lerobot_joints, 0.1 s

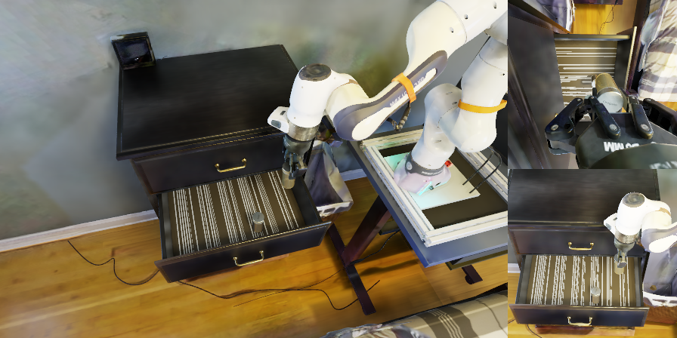R joints -6 -3 6 -130 2 132 -3, 529 0 -60, 6 3 -100, 0 100 3, 44. Camera 785 508 658, -16 -59 -79, -97 24 2
{"j1.pos": -6.4, "j2.pos": -2.7, "j3.pos": 5.8, "j4.pos": -130.2, "j5.pos": 2.1, "j6.pos": 132.1, "j7.pos": -2.9, "grip.pos": 50}

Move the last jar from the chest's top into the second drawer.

{"j1.pos": -6.1, "j2.pos": -0.5, "j3.pos": 6.1, "j4.pos": -134.2, "j5.pos": -0.2, "j6.pos": 139.9, "j7.pos": -1.2, "grip.pos": 5}
